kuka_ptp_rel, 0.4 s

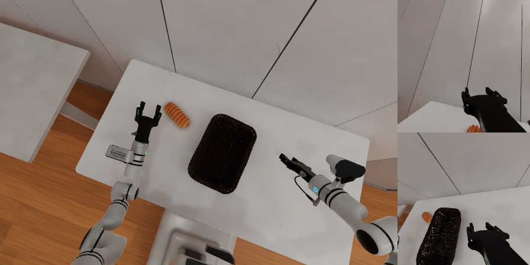R joints 35 74 -115 -90 68 53 36, 466 -180 177, 48 36 -80, 10 -93 -36, 48. L joints -11 -119 -90 -28 167 64 -20, 481 362 182, 98 8 19, 4 -98 21, 62. Camera 286 100 889, 22 8 -97, 34 -94 0

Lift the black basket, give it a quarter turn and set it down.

R: PTP_REL {A1 21.05, A2 9.83, A3 -3.24, A4 26.58, A5 13.72, A6 16.24, A7 -0.94}
